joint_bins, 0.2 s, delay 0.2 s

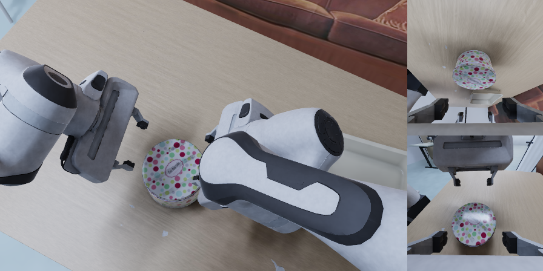R joints -41 37 70 -138 11 161 -45, 432 99 158, -12 62 -77, 98 19 1, 78. L joints 9 1 8 -151 -63 125 10, 400 237 156, 17 -71 -69, 98 22 1, 78. Camera 173 -25 873, 38 19 -90, 44 -90 0

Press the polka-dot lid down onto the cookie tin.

128 128 128 128 128 128 128 254 128 128 128 128 128 128 128 255
